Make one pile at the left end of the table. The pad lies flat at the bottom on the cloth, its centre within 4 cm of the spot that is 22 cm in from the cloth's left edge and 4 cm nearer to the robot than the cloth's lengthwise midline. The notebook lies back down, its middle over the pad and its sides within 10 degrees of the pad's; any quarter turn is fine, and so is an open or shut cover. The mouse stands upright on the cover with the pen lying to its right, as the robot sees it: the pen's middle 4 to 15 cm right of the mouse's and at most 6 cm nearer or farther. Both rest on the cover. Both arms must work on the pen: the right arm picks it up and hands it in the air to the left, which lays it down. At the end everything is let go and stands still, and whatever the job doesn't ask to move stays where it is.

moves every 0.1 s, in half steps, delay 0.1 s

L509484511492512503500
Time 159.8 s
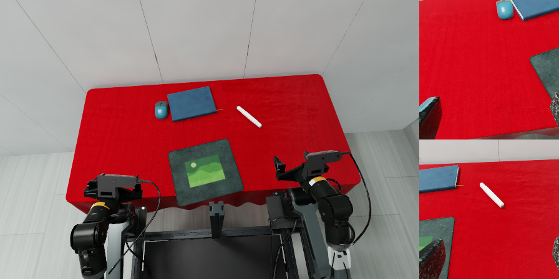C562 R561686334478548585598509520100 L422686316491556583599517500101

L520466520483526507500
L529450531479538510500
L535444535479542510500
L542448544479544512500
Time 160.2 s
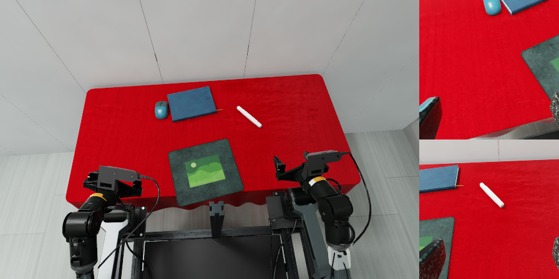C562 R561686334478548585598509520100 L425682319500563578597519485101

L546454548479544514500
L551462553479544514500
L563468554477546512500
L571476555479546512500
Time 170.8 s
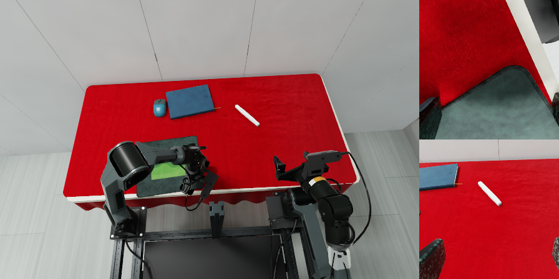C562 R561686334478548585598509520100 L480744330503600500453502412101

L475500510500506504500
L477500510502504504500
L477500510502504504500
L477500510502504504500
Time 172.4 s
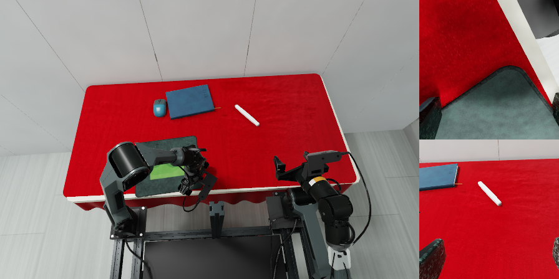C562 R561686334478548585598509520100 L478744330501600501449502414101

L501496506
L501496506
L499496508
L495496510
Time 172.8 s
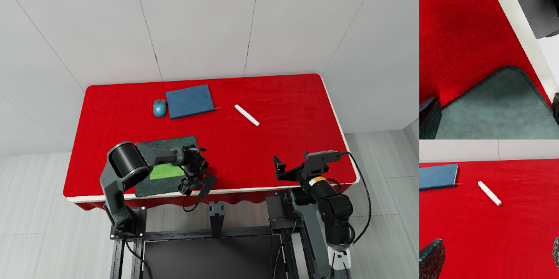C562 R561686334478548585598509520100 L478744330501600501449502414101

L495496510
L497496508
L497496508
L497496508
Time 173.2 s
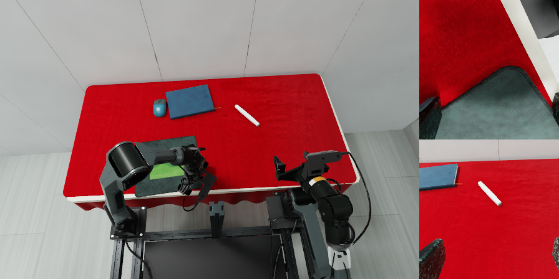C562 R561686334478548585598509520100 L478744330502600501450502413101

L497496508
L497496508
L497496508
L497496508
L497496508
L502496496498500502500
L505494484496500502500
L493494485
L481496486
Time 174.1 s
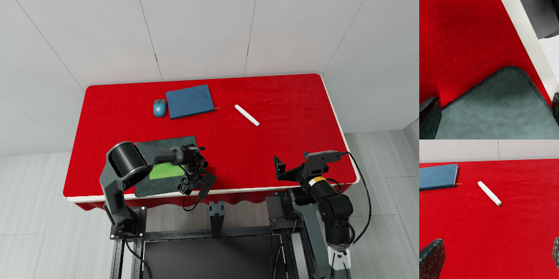C562 R561686334478548585598509520100 L478744330502600500450501413101

L473498489
L470500493
L478500496
L484500501
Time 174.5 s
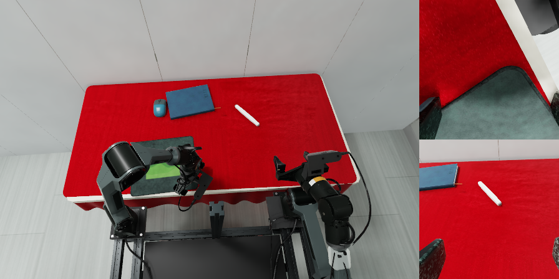C562 R561686334478548585598509520100 L473744330500600499449500414101

L488500503
L488500505
L487500507
L488500505
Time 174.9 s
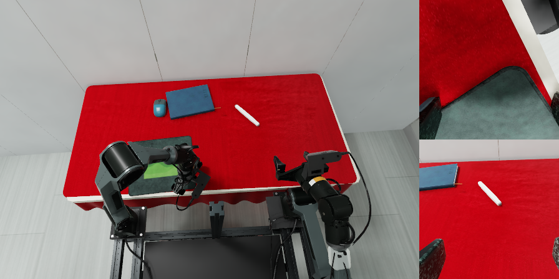C562 R561686334478548585598509520100 L472744330501600499450500413101

L489500505
L489500505
L494500503
L494500503
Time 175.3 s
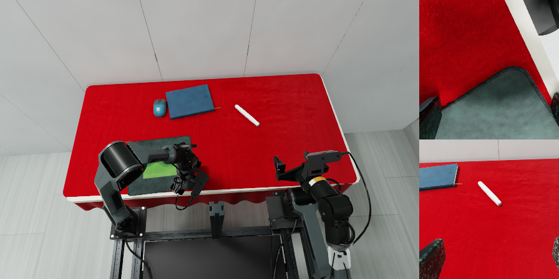C562 R561686334478548585598509520100 L471744330501600499451499413101

L496500502
hold
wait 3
L479500506502500500500
L459502514502502500500
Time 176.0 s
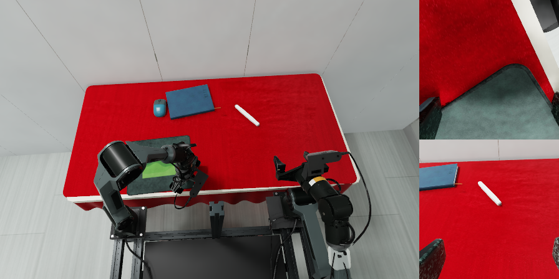C562 R561686334478548585598509520100 L470744331501600499450500413101

L442504521502506500500
L433504526502508500500
L431504528502508500500
L429504528502508502500
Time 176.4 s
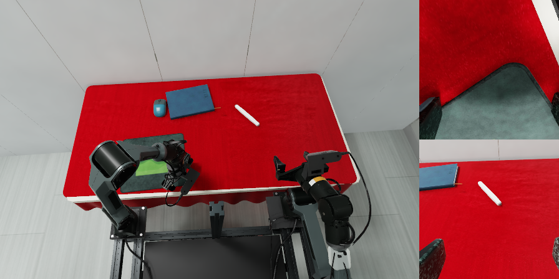C562 R561686334478548585598509520100 L461744334502600500449501414101

L429504528502510502500
L431502528502510502500
L431502530500510502500
L433502532502510500500
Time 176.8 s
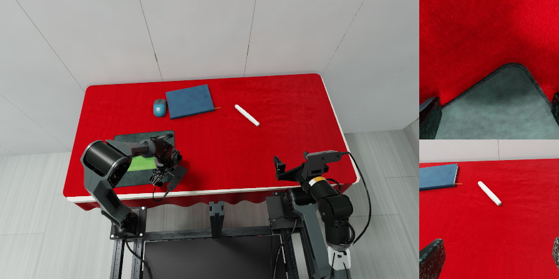C562 R561686334478548585598509520100 L449744338500600500446500416101

L433502532502510500500
L433502534502510500500
L433502534502510500500
L434502536502510502500
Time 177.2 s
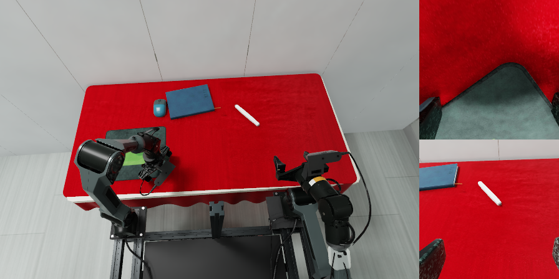C562 R561686334478548585598509520100 L438744343500600501443501418101

L436502536500508502500
L438502539500508502500
L449502535502508500500
L459502532502506500500
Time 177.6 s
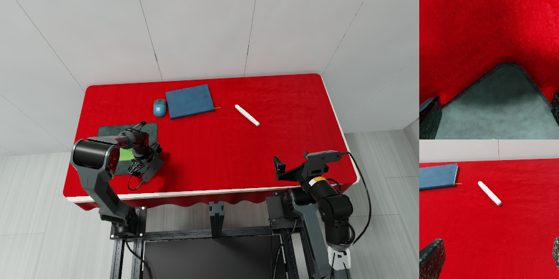C562 R561686334478548585598509520100 L427744348500600501440500420101

L467502529
L469502529502504500500
L482476522502502500500
L493450515502498500500
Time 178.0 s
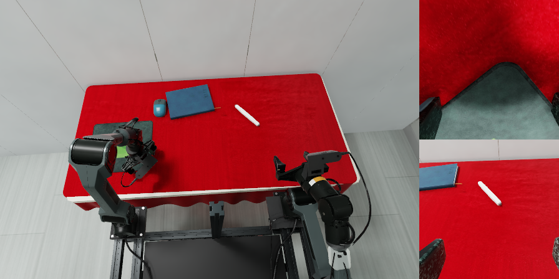C562 R561686334478548585598509520100 L422744350499600501438500421101

L499428510500488500500
L501416508500480498500
L501442506500482498500
L506468505500486498500
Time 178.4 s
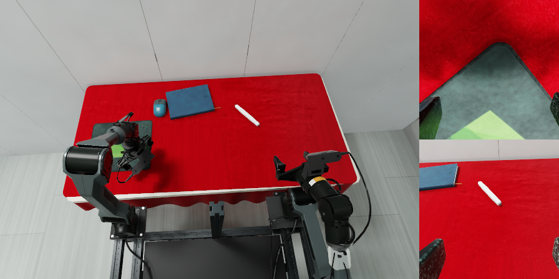C562 R561686334478548585598509520100 L420734351498600501440500420101

L508486505500490498500
L507490509500492498500
L507490511502494496500
L507490511
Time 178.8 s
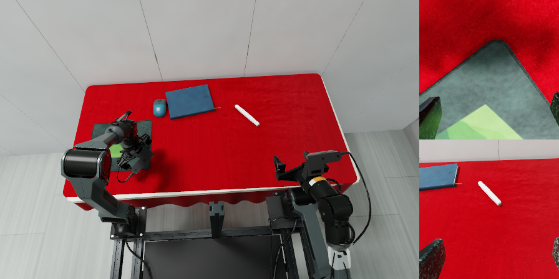C562 R561686334478548585598509520100 L420732351498600500443499418101

L507494507
L504496504
hold
hold
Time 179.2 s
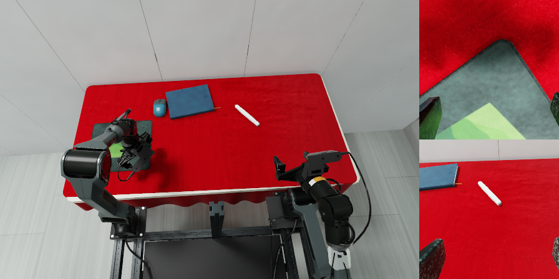C562 R561686334478548585598509520100 L421732352499600501445501417101

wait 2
L479498510500486496500
L460498522499470492500
L445496531499460488500
L441500531497458486500
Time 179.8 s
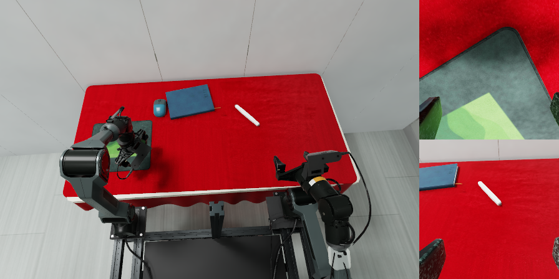C562 R561686334478548585598509520100 L417730355502600503455503411101

L439502529497458484500
L439504529497458484500
L441504531497456484500
L441504531497456484500
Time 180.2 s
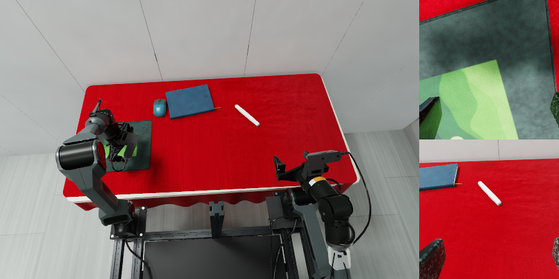C562 R561686334478548585598509520100 L406730360509599504480506402101

L441504531498456482500
L441504531500456482500
L443504531500454482500
L443504531497454484500
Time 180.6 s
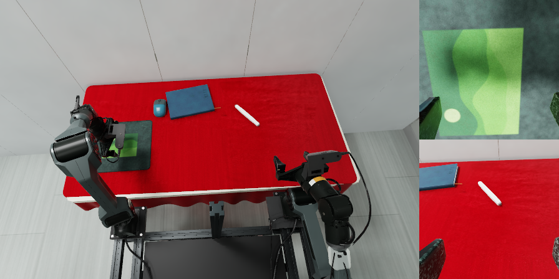C562 R561686334478548585598509520100 L395729366517598508506507400101

L443504531497454484500
L443506531497454484500
L441508531498452482500
L441510531498452482500
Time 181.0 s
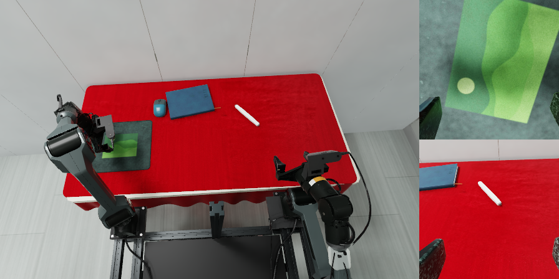C562 R561686334478548585598509520100 L385729372522597513533506406101

L443512531498452482500
L443512533498452482500
L443512533500452482500
L441512533500452482500
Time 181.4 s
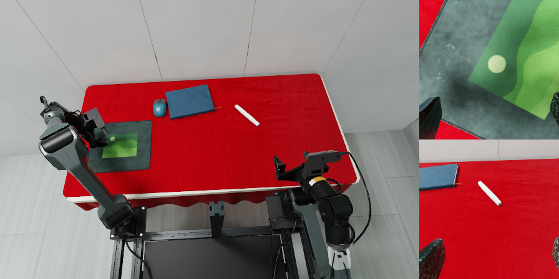C562 R561686334478548585598509520100 L374730377526595520557502418101

L441514533500452482500
L441514535498452482500
L443514535498452482500
L443512535500454482500
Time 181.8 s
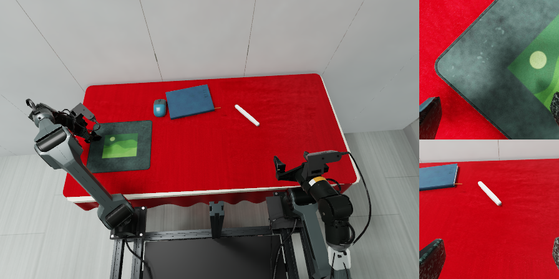C562 R561686334478548585598509520100 L363732383527592528577496437101

L464510523499468486500
L468510519499472488500
L470510519499472488500
L468510521499472490500
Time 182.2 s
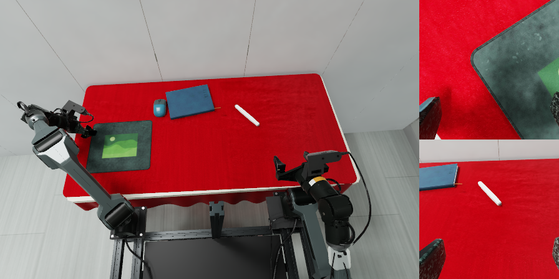C562 R561686334478548585598509520100 L356733387528590533588490453101

L477510514499480492500
L481510512499484492500
L483508510501486494500
L483508510501486494500
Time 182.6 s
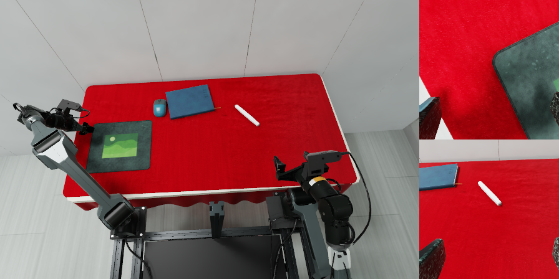C562 R561686334478548585598509520100 L352734390527589536592487464101

L485508509501486494500
L485508511499486494500
L485508509499488494500
L485508509499488494500
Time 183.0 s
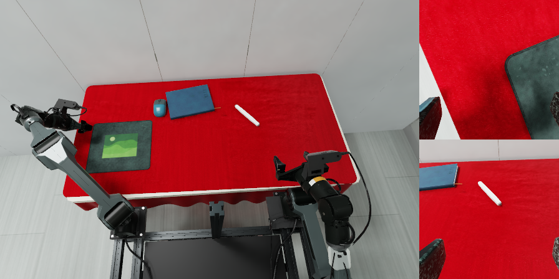C562 R561686334478548585598509520100 L349734391526589538595485471101

L491508505500492496500
L496508504500494496500
L500506502
L500506502
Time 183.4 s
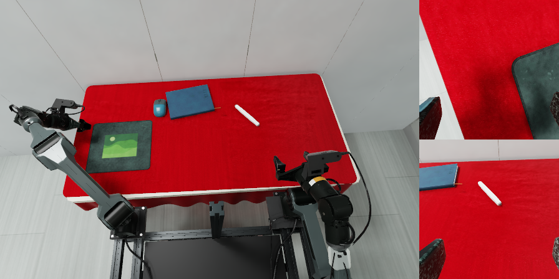C562 R561686334478548585598509520100 L347734392526588539595483475101

L500506502
L500506502
L500506500
hold
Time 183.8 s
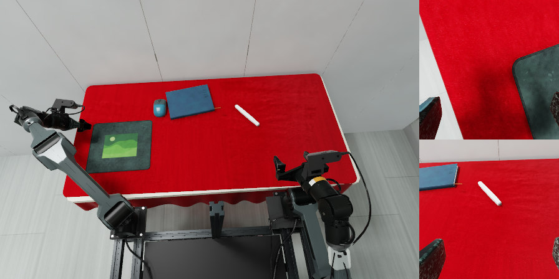C562 R561686334478548585598509520100 L347735392526588539595482476101

hold
hold
L495520484500504496500
L491536467501506490500
L493550467501506492500
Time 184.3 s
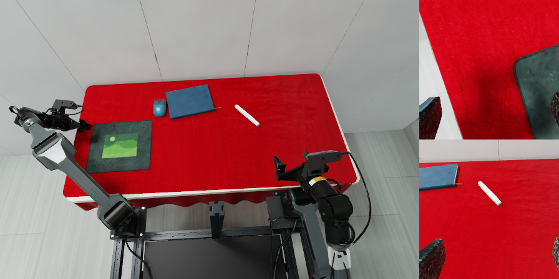C562 R561686334478548585598509520100 L347736391527588539595481476101

L500556474499504494500
L515540485
L523526494
L537520485497506494500
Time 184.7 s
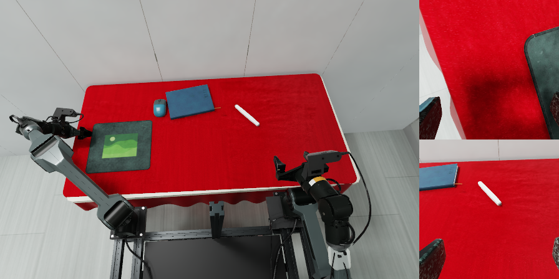C562 R561686334478548585598509520100 L347744387532587538594477476101

L548514476495508489500
L555510467493510487500
L558510461491512485500
L552506457493512487500
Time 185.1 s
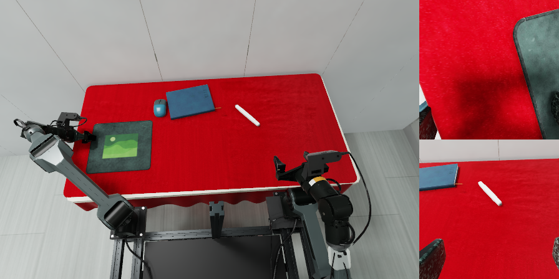C562 R561686334478548585598509520100 L351746383536586536593472476101

L549504450495510488500
L547502446495510489500
L551502442495510488500
L554502437493512487500
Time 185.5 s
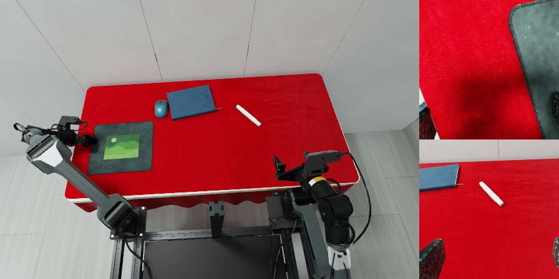C562 R561686334478548585598509520100 L353747378535586537593472476101

L558502437493512485495
L556502441493512485495
L555502449493512483500
L539498467497512490500
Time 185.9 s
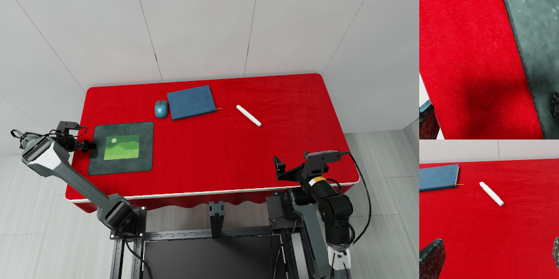C562 R561686334478548585598509520100 L353746372533586538594474477098

L520492484500508496500
L498486496502506502500
L477480506505504509500
L477460506503504506500
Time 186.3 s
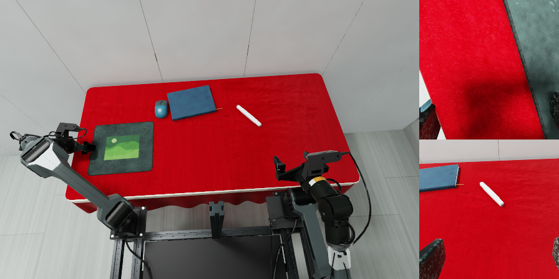C562 R561686334478548585598509520100 L353746371533586538594475476097

L478442502503504506500
L488420497
L495406493
L499430494
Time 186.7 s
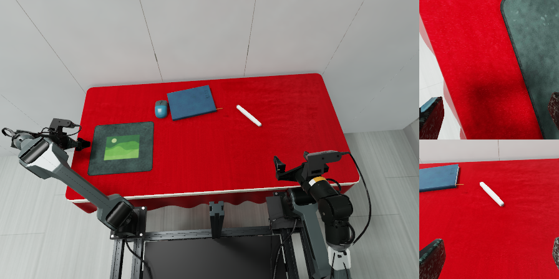C562 R561686334478548585598509520100 L349737372531586540594478475097

L501462494
L503488492
L503496492
L501496492
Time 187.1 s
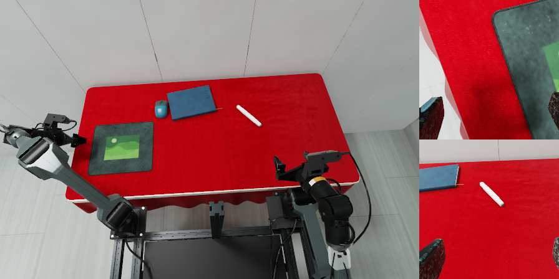C562 R561686334478548585598509520100 L349731373531586541594478474097

L503496492
L501496494
L500498498
L502500498
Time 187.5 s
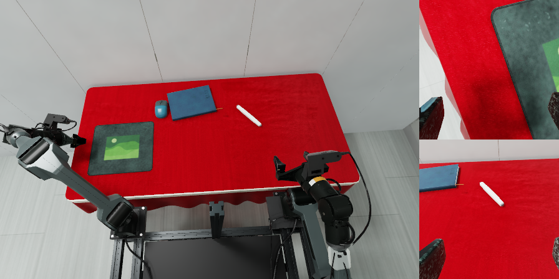C562 R561686334478548585598509520100 L349730372531586540594478474097

hold
hold
hold
hold
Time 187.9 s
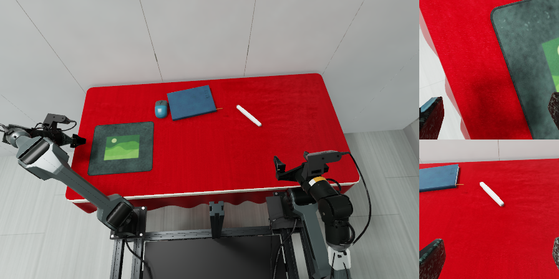C562 R561686334478548585598509520100 L349730372531587539594478474097

hold
R493474513496494496500 L522502506498498498500
R484450527493486489500 L543502514496496498500
R486454523495488491500 L537502515
R481446532495486491500 L540502522498496500500
R476442540493484489500 L544502524498494500500
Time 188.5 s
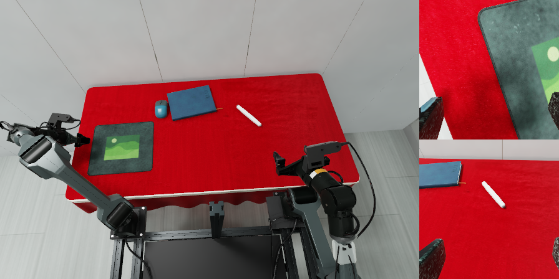C562 R560680337477552582597505524100 L354730372532587538594476475097

R471430550491480487500 L552502525496492500500
R478448538495484491500 L538500522498494500500
R478456544493484491500 L540500526498494500500
R475458552491484491500 L546500526498494500500
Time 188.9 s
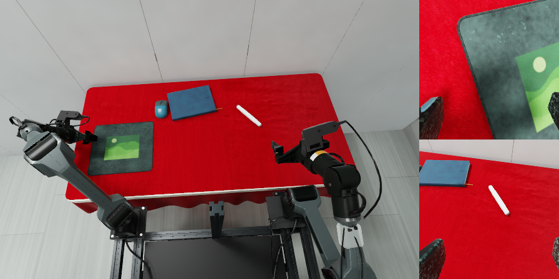C562 R556671343473557577594501533100 L362730375532588535594475478097

R474450566491482487500 L554500529498492498500
R480464548493486489500 L540500524500494498500
R479474554493486489500 L542500526500494498500
R476480562493484489500 L546502526498492498500
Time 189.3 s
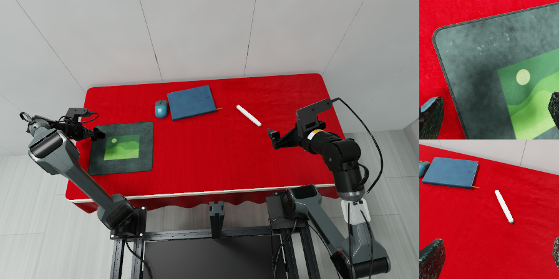C562 R552664352469562572591498541100 L369730377532589534594474480097

R471480576491482489500 L552502527498490500500
R477484556493486493500 L542500524500492500500
R477490558494486495500 L542500524500494498500
R472494566493486493500 L548500526498494498500
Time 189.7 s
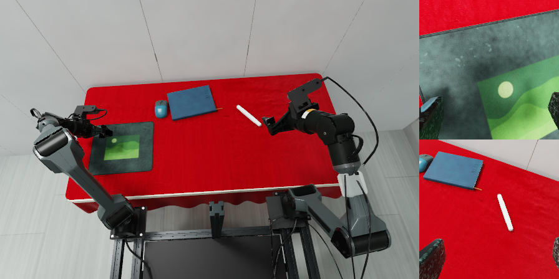C562 R548661362467567566587495549100 L377730380531589533595473483097

R467494577493482493500 L554500529498492498500
R475496558494488495500 L542500524498492500500
R473500558494486495495 L542500524498492498500
R470504566492484495495 L546500524498492498500
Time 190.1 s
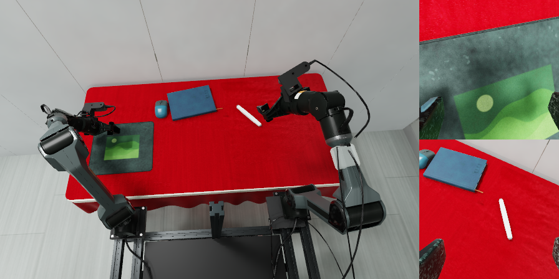C562 R545662373465572560583494556099 L384730382531590531595472486097

R463504577493482493500 L554502527498492498500
R471506556494486495500 L542502522500494500500
R471516552494486495500 L544500524500492498500
R469524557494484495500 L548500524498492498500
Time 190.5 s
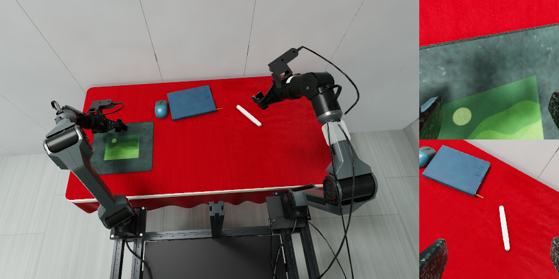C562 R540663384463575555578493562096 L392731385531590530595471489097

R462530569492482495500 L554500527498490498500
R469524551494488497500 L542500524498494500500
R469524551496488498500 L542500522498494498500
R469526557496486498500 L546500524498492498500
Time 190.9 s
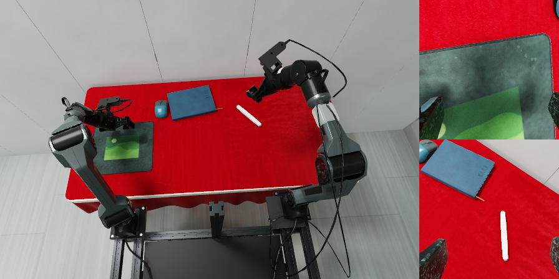C562 R536668394462578549573493568096 L399731388531591528595470493097

R464530569496484498500 L552500527498492500500
R471526552496488500500 L542500524500494500500
R470532545494488499500 L544500522500494500500
R468540547494486497500 L546500522498492500500
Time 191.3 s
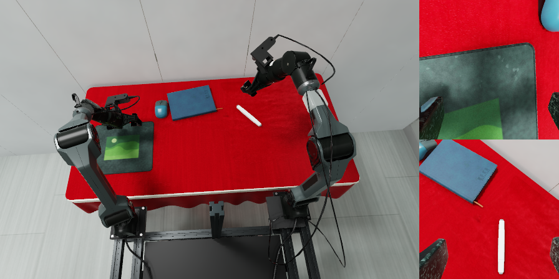C562 R532673403460580544568494573096 L407731390531591527595469496097

R463550555494484497500 L552500527498492498500
R472540538496486498500 L540500522500494498500
R472542538496488500500 L540500524500494500500
R468544543496486500500 L546500528500494500500
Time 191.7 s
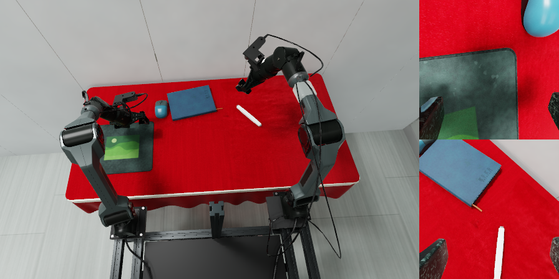C562 R528681411459582539563495578096 L415731392532591525595467499097

R463550553496484500500 L551500533498490500500
R470538539496488500500 L540498528500494500500
R473546532496488500500 L540502528500494500500
R471554529496488500500 L544504528500494500500
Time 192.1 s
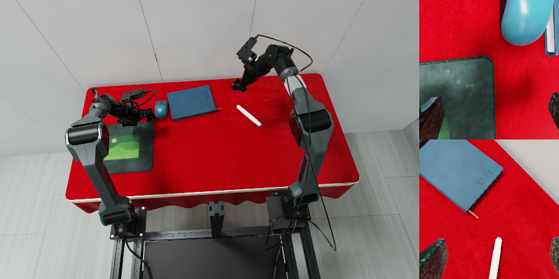C562 R524689419457584535558495582096 L423730394532592524594466503097

R467564535494486499500 L549504533498494500500
R473548528496488500500 L538504528
R473550528498488500500 L540504528500496502500
R471554529498488500500 L546504526498494502500
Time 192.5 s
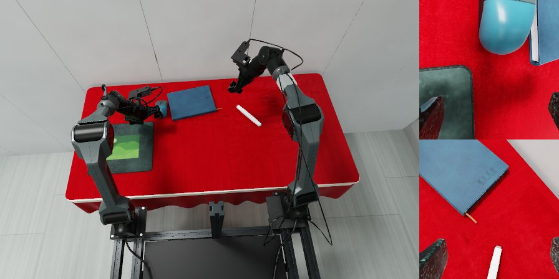C562 R520700424457585529552497585096 L430731397532592523594466506097

R466562537496486500500 L549504531498494500500
R473548528496490502500 L540504526
R476554518496490502495 L540504526500496500500
R475562512496488502495 L546504526500496500500
